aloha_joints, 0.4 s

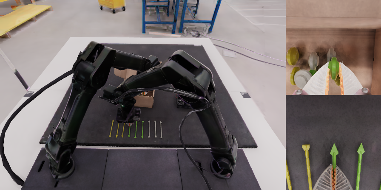R joints 65 125 82 -45 6 62, 216 61 19, 12 -2 -99, -4 -100 1, 2. L joints -37 133 100 -42 -11 -31, 413 -4 40, 30 -2 -95, -10 -99 -1, 9. Camera -220 2 629, 72 0 -69, 0 -100 0
[-0.653, 2.313, 1.741, -0.731, -0.185, -0.547, 0.11, 1.138, 2.176, 1.436, -0.793, 0.110, 1.087, 0.02]

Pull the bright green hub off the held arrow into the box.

[-0.653, 2.319, 1.764, -0.743, -0.184, -0.548, 0.00, 1.138, 2.176, 1.436, -0.794, 0.110, 1.087, 0.00]
